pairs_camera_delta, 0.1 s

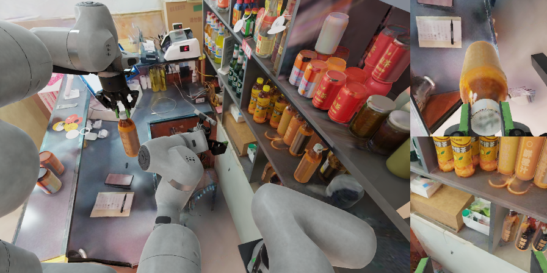R 48 4 849, 62 -16 77, 73 48 -48, 88. L -289 -82 783, -3 69 72, 100 -3 8, 29. Camera 1144, 0 -67 -74

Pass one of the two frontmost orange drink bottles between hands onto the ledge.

R: position x=+81 y=+23 z=+11 rotation rx=+1.5 ry=+14.0 rz=+16.3 | L: position x=-70 y=+51 z=-32 rotation rx=+0.8 ry=-0.5 rz=-2.9 grip=-19
